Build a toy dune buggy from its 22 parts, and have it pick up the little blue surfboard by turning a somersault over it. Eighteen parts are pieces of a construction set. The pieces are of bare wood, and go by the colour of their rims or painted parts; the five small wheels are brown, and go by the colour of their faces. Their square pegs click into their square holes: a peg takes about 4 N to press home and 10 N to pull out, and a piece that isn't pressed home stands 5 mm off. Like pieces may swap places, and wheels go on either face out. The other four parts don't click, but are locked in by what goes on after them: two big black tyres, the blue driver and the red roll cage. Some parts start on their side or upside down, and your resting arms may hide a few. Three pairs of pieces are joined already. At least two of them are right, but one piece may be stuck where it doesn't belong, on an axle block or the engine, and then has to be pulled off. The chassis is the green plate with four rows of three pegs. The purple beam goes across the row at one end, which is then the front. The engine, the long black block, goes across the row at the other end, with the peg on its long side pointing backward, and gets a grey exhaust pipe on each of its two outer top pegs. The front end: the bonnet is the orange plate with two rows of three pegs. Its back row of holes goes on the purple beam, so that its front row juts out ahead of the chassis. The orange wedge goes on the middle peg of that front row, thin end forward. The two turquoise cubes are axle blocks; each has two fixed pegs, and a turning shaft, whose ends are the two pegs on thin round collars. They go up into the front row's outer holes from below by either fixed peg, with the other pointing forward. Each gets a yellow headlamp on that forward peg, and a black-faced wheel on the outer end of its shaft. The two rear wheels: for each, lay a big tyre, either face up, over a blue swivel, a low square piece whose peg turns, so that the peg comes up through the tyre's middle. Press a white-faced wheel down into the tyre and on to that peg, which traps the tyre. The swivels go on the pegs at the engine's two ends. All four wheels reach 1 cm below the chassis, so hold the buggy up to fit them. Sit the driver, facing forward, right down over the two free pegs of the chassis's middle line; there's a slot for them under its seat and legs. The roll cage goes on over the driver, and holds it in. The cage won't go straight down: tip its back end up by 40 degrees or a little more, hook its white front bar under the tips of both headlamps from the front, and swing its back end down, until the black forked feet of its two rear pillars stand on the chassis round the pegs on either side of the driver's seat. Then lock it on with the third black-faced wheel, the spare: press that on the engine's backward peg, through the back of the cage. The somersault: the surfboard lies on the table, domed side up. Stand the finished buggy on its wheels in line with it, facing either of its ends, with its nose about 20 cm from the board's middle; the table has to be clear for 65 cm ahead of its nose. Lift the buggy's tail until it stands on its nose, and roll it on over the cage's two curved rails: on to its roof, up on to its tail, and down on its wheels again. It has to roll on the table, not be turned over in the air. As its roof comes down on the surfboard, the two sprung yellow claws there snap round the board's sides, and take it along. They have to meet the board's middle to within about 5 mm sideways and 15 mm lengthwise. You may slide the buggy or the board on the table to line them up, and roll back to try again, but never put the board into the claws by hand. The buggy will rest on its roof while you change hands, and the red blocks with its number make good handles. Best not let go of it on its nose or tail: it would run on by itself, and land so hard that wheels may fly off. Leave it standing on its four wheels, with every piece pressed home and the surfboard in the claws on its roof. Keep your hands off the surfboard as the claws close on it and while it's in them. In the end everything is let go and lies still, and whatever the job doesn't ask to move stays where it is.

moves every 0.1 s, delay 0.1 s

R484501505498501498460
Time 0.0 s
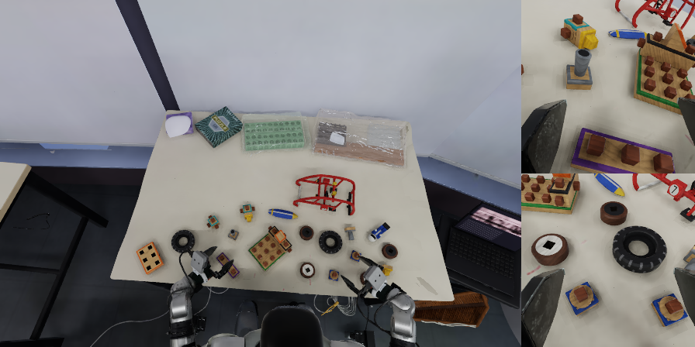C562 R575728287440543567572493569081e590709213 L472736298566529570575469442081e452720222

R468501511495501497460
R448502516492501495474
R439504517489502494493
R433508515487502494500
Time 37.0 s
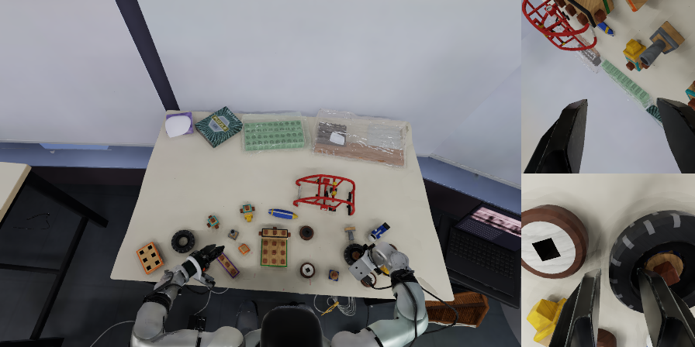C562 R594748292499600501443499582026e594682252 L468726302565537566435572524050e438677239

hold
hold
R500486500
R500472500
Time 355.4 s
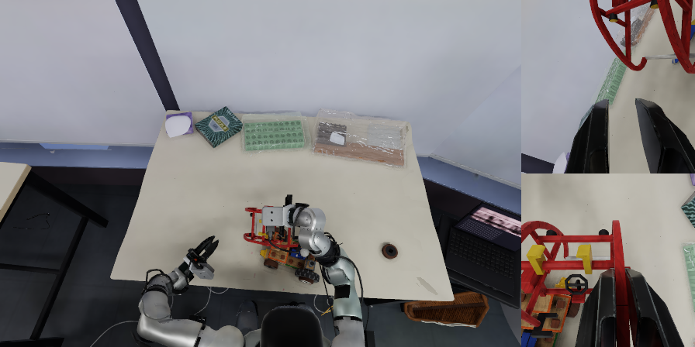C562 R507691319442575532510467594007e554682276 L467714305565501576541584464019e440681247

R508513502470519494494
R508513502475517494494
R508518502484511495494
R508521502492506497494
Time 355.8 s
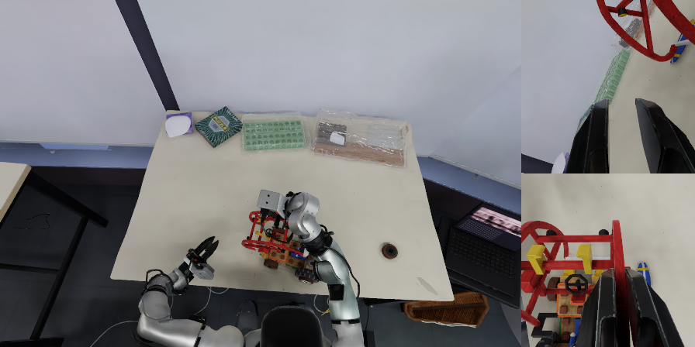C562 R508694319449584518525494597007e548672276 L467714305565502576541584463019e440681247

R507516503498503498494
R504506502e505499501
R503501502e503494499
R503501501
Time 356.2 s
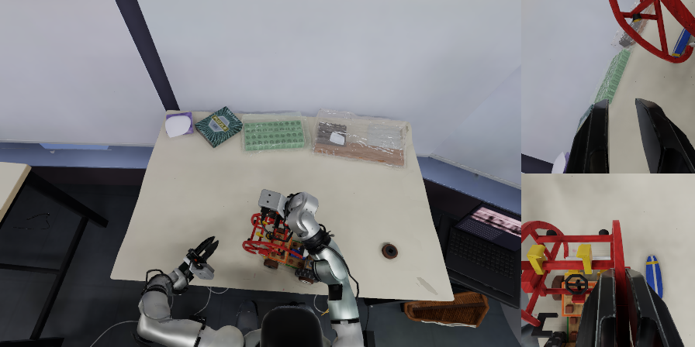C562 R509698319450585516529499596007e547673276 L467714305565502576541584463019e440681247

R503502501
R505500502
R505500502
R504500502
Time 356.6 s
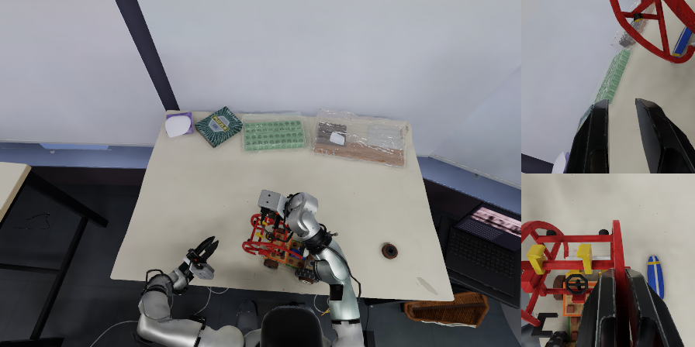C562 R509698319451585516529499596007e548672276 L467714305565502576540584463019e440681247

R502501501
hold
hold
hold
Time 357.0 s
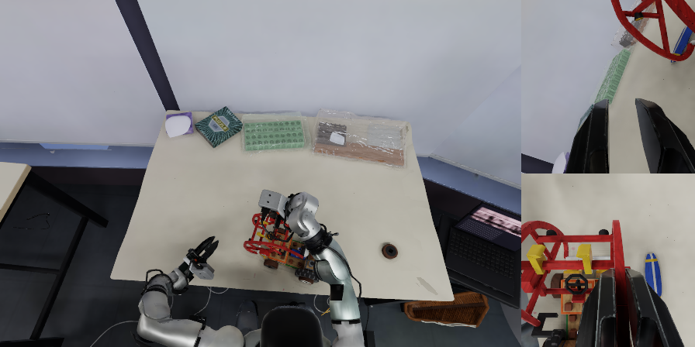C562 R509698319451586516529498596007e548672276 L467714305565502576540584463019e440681247

R499506500
R499512500499500501494
R498515499
R497514498
R497511498
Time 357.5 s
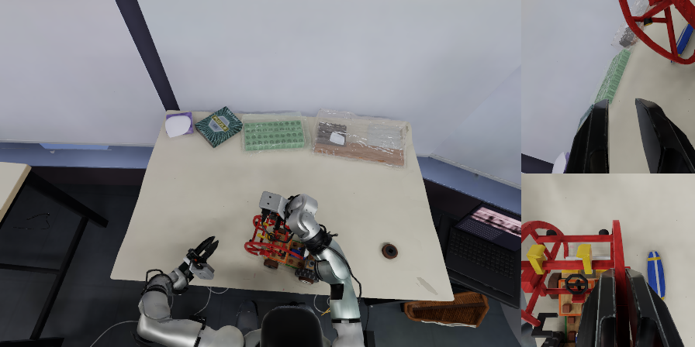C562 R510703319452586516529499596007e549675277 L467714305565502576540584463019e440681247

R498510498
R499508499e508501501
R500508499e508500501
R501507496
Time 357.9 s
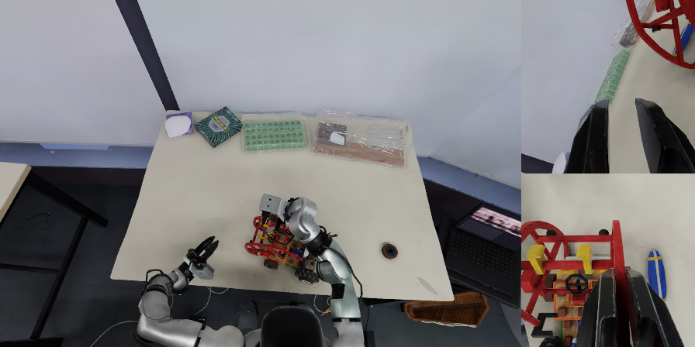C562 R511707320452586518531497595007e551677277 L467714305565502576540584463019e440681247

R499506495498498502494
R504503496
R507502496
R510502495
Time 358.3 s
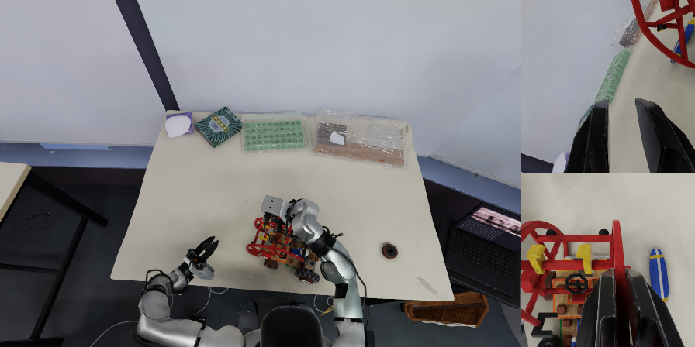C562 R512708319451586517529498596007e555678277 L467714305565502576540584463019e440681247

R510502495499499503494
R511502494500499506494
R510502494501499508494
R509501494501499509494
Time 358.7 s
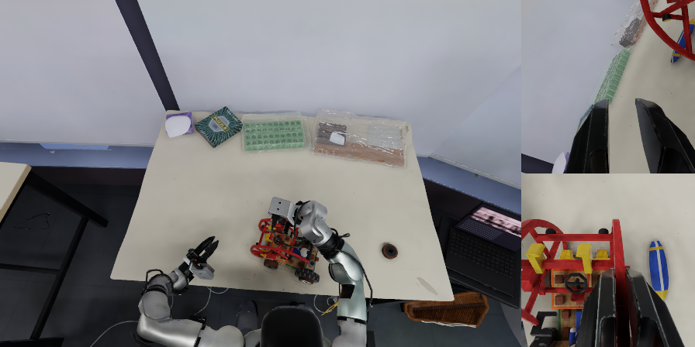C562 R517708318448584517529498596007e560680276 L467714305565502576540584463019e440681247

R507502494501499509494e521511495
R507502495501499509494
R507502495501498509494
R506502495501498510494
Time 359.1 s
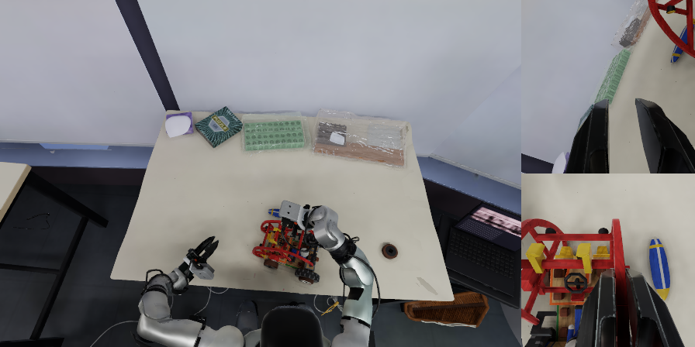C562 R521709317441579519530499596007e568684274 L467714305565502576540584463019e440681247

R507502495501499510494
R503500496501499507494
R502500496501499507494
R502500496500499507494
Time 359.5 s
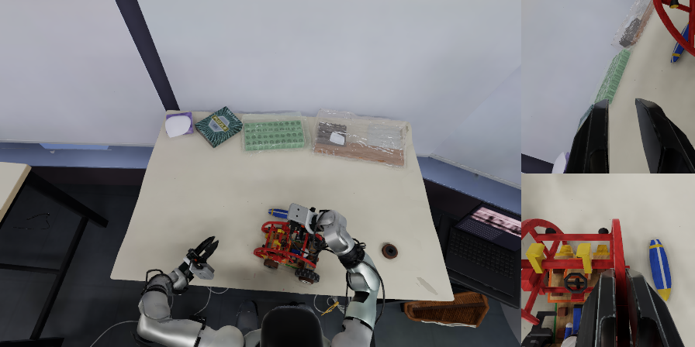C562 R524710315435573521529499596007e573689271 L467714305565502576540584463019e440681247

R504500496500499507494
R503499496501498507494
R504500497501499508494
R504499497501499508494
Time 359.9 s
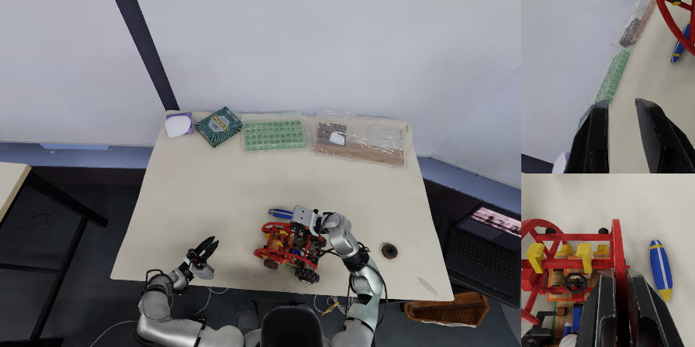C562 R526711315431569522529499596007e576692269 L467714305565502576540584463019e440681247

R501498497500499506494
R499497498500499504494
R498497498
R498497498
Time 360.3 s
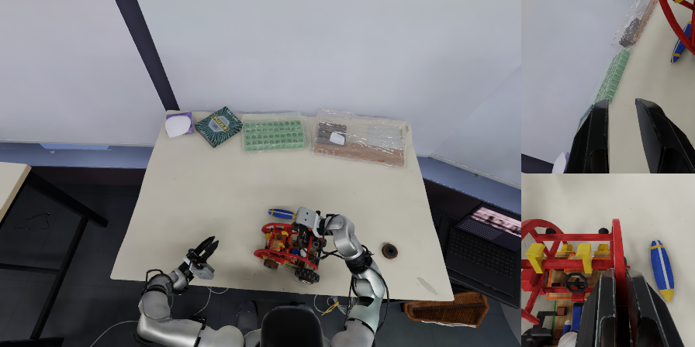C562 R527712314429567522529499596007e577693268 L467714305565502576540584463019e440681247

R498497499
R498497499
R499497500
R499498500
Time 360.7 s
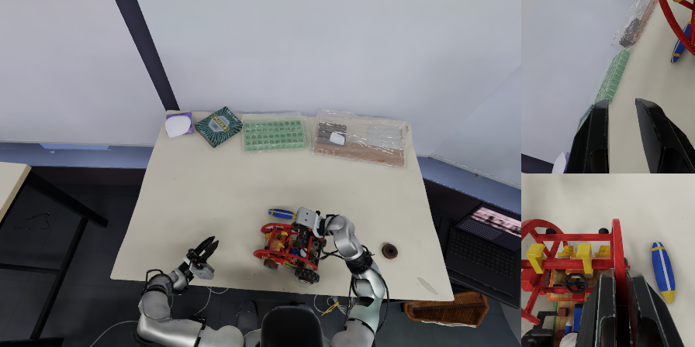C562 R527711314428566522529500596007e577694268 L467714305565502576540584463019e440681247

hold
hold
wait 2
R504501498501499503494
R508502496502499505494
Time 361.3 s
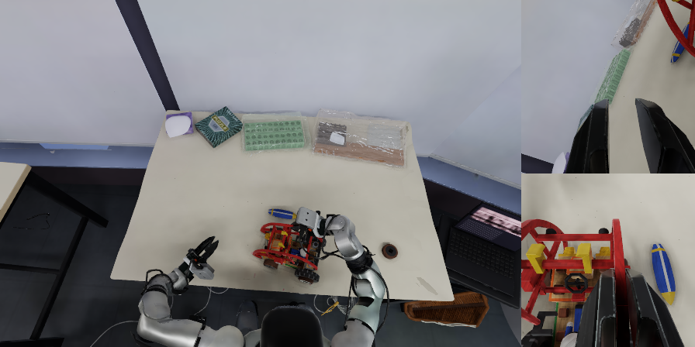C562 R527711314427565522529500596007e578694267 L467714305565502576540584463019e440681247

R511503495503499507494
R510501496504499508494
R509501497504500508494
R509502498504500508494
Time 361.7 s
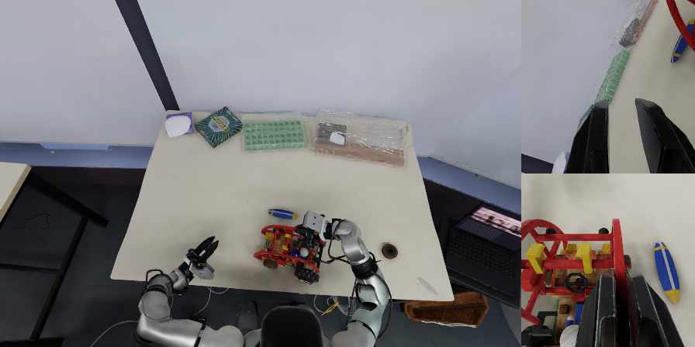C562 R530713312422558523528501596007e581698263 L467714305565502576540584463019e440681247

R510503498504500508494
R510504498504499508494
R507502499502499505494
R506502499502499504494
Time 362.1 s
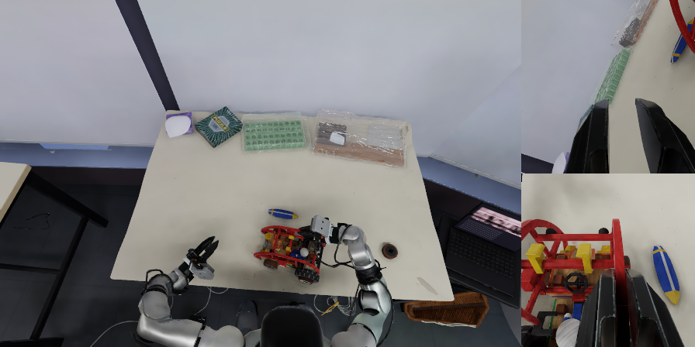C562 R534715311416549525528500596007e583703259 L467714305565502576540584463019e440681247

R506502498502500505494
R507504498502500505494
R506503498502500505494
R506503498502499505494
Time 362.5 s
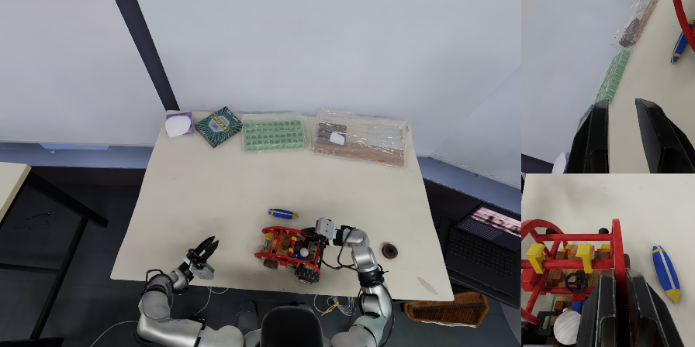C562 R536716311414544526528499596007e584705256 L467714305565502576540584463019e440681247

R505504498501499506494
R503502499501499504494
hold
hold
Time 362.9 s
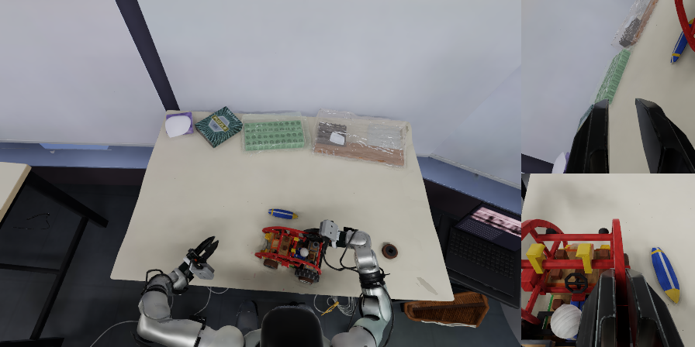C562 R537717311412539526528499596007e584707255 L467714305565502576540584463019e440681247

hold
hold
hold
R504503498500500503494
R507506498501500505494
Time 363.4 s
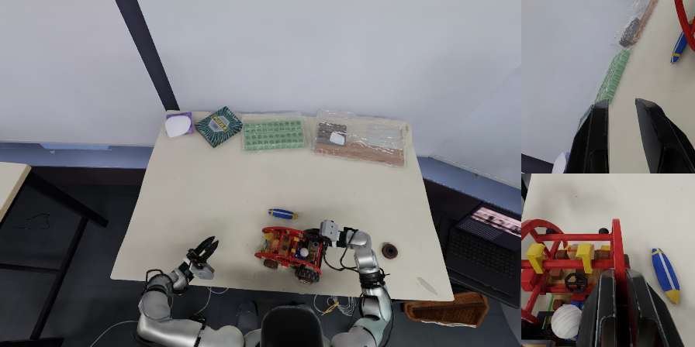C562 R537718310411539526528499596007e584707254 L467714305565502576540584463019e440681247

R506505499501501505494
R505503499502500505494
R505504499502500505494
R505504499502500505494
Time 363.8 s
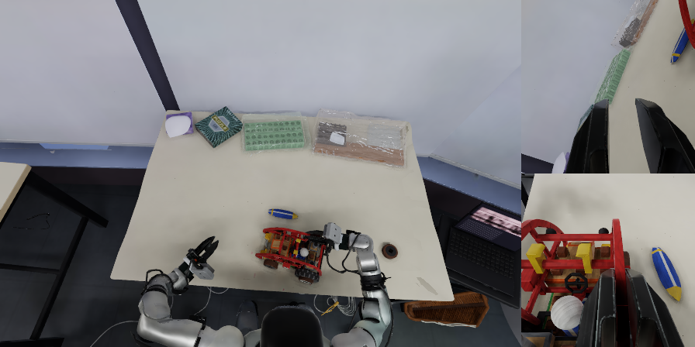C562 R540720310409532527528499596007e584709252 L467714305565502576540584463019e440681247

R505504499502500505494
R505505499501500505494
R505506499501499506494
R503504499501499504494
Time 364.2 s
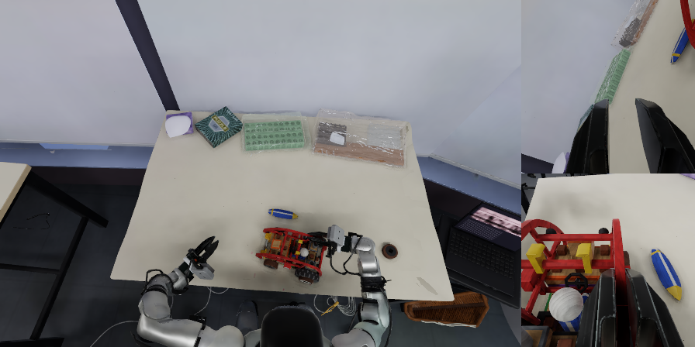C562 R541721309407526528528499596007e583711251 L467714305565502576540584463019e440681247

R501502499
hold
hold
hold
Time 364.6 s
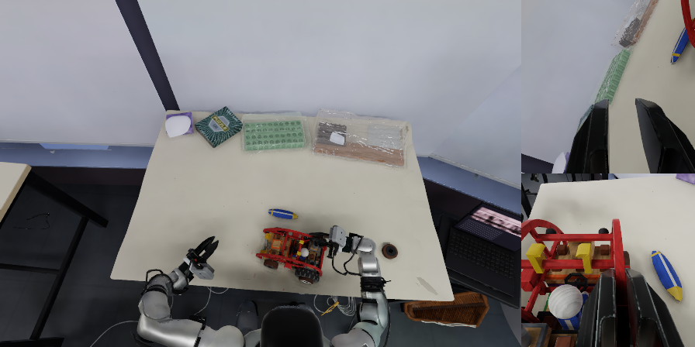C562 R542721309407524527528499596007e583711251 L467714305565502576540584463019e440681247

hold
hold
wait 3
R500501500499500499520
R500501500499500499520
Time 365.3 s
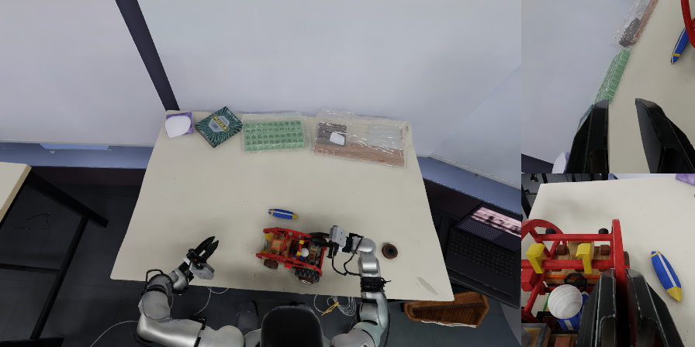C562 R542722309407524527528499596011e583712251 L467714305565502576540584463019e440681247

R500501500499500500515
hold
hold
hold
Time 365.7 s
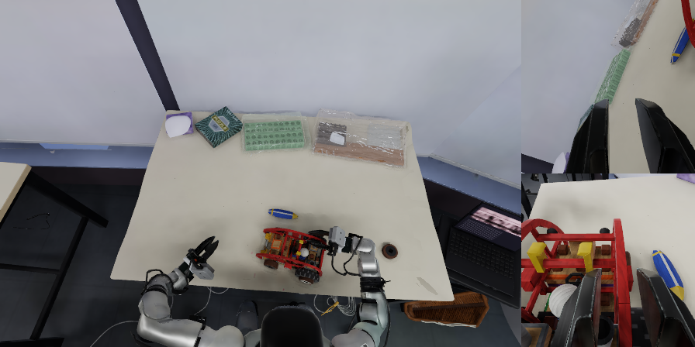C562 R542722309407524527528499596025e584710251 L467714305565502576540584463019e440681247

hold
R511486498501499497500
R521473496502498495500
R532474495507494485500
R535484495510490476500
R542501496512488469500
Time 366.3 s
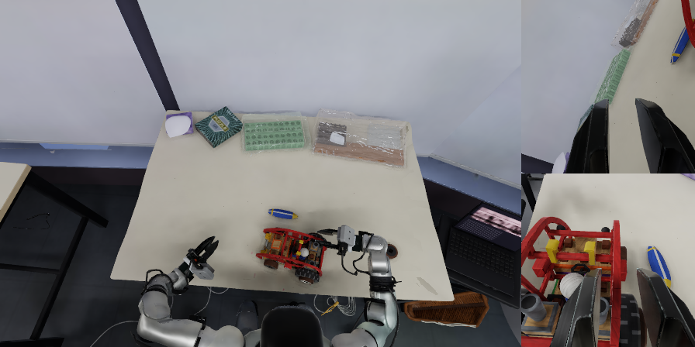C562 R549715307409534524523492597025e587705251 L467714305565502576540584463019e440681247

R546513496511487467500e512469505
R549519496511487466500e511467503
R551519495511487466500
R548519494510486468500
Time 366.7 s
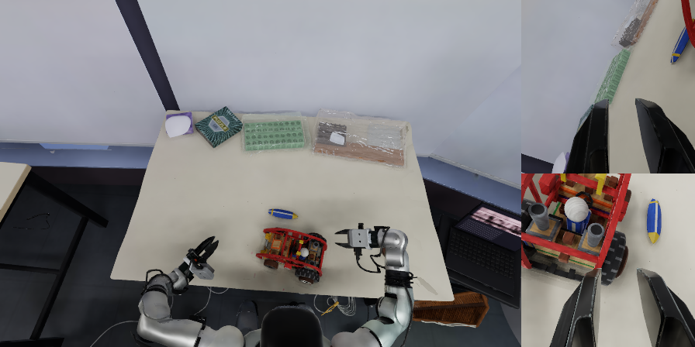C562 R567718305429569517497473596025e592693253 L467714305565502576540584463019e440681247

R549519495511486467500
R552520495511487466500
R552519495511487466500
R552515496512487465500
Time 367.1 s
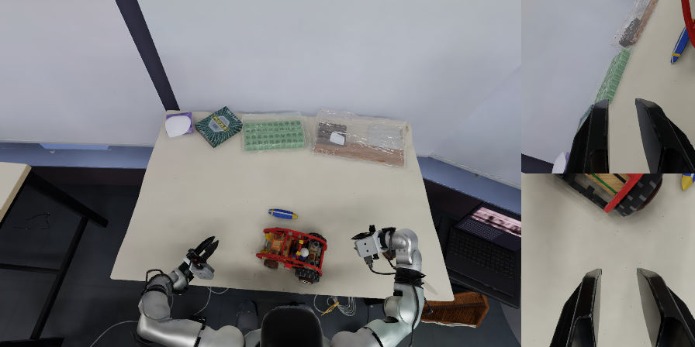C562 R581724303454587516472469591025e593688253 L467714305565502576540584463019e440681247

R552514497512487465500
R552514496511487465500e508486487
R551515496511486466500e508487485
R553515494510486465500
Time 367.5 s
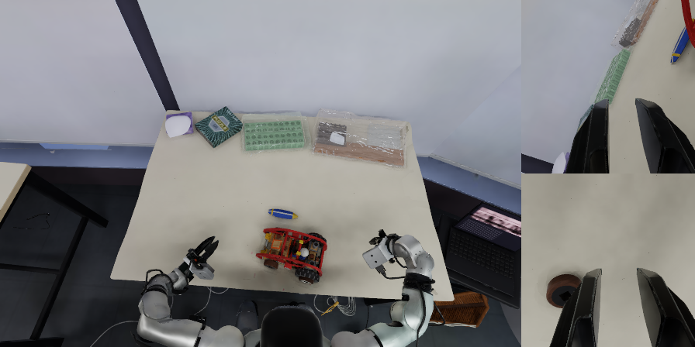C562 R599728302489596525446473580025e595684249 L467714305565502576540584463019e440681247

R551515496510486466500
R543512499510488470500
R535508502510490474500
R524507506508494482500
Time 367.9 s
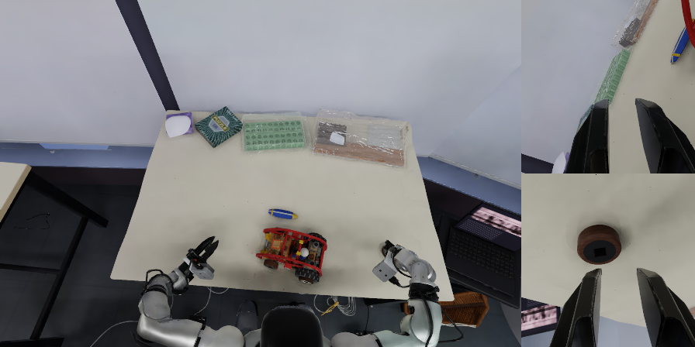C562 R613735299519592533427491568025e598682243 L467714305565502576540584463019e440681247

R518507507506497488500
R511505505504499494500
R508503500501500496500
R506499500
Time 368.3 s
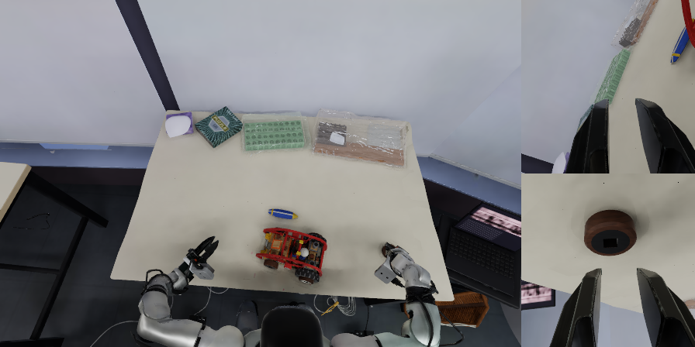C562 R617737301528587540422496563025e598683241 L467714305565502576540584463019e440681247

R506499499
R506499499
R506499500
R505499499
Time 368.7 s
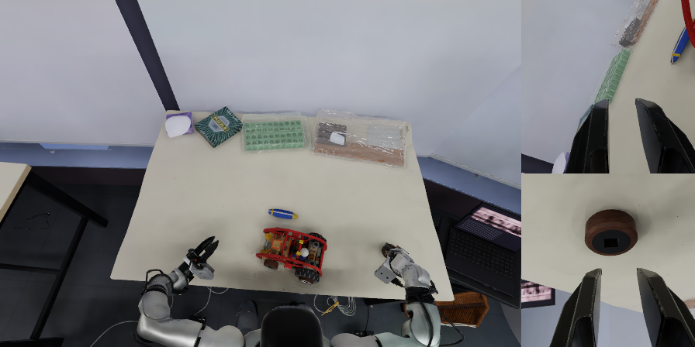C562 R618738301529587540422497563025e598683241 L467714305565502576540584463019e440681247

R504499500
R502499500
R502499500
hold
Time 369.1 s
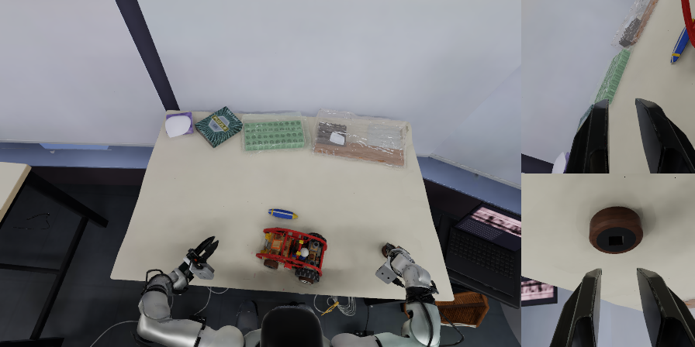C562 R619737301530587540423497563025e598683241 L467714305565502576540584463019e440681247

hold
R500499500500500501540
R500499500501500500540
R500499500501500500538
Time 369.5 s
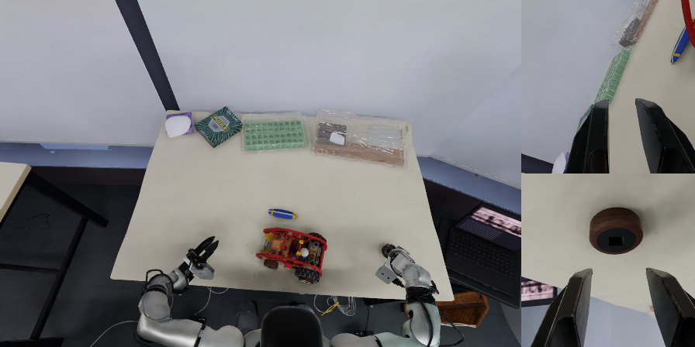C562 R619738300529587540423497563059e598683241 L467714305565502576540584463019e440681247

R500499501501500500519
R499500501500500501508
hold
hold
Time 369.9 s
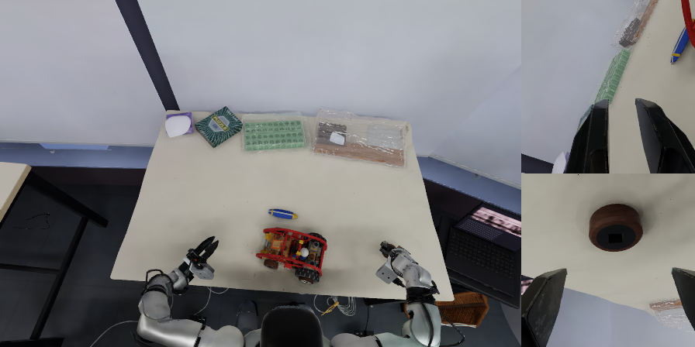C562 R619737301530587540423497563078e598683241 L467714305565502576540584463019e440681247

hold
hold
R501508502499500499500
R503516504
R504514503
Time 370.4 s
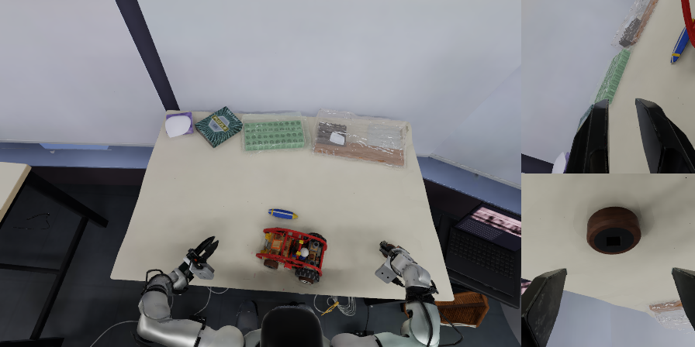C562 R618739301529587540423496563078e598684242 L467714305565502576540584463019e440681247

R507512502498500497500
R506511502499499497500
R504514502
R504509500
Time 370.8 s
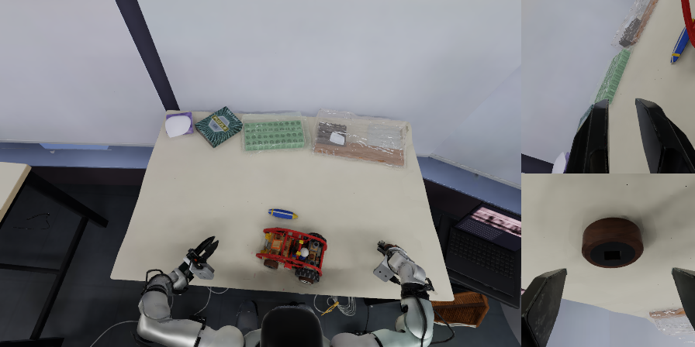C562 R619743303529587540422498563078e597687244 L467714305565502576540584463019e440681247

R504508500
R503506502
R503508502
R503508502
